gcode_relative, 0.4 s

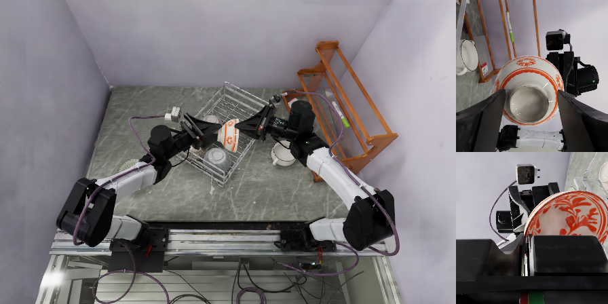R 296 -36 318, 43 90 -13, 6 -18 -98, 4. L 307 38 271, 62 -78 4, -12 -5 99, 65. Camera -189 29 957, 52 -4 -86, 0 -100 4

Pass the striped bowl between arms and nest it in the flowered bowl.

T1 G91 G1 X-2.5 Y-12.6 Z5.7 A-1.5 B-0.5 C0.2 S0.0
T2 G91 G1 X2.7 Y12.1 Z-0.4 A2.3 B-1.4 C-0.1 S88.7
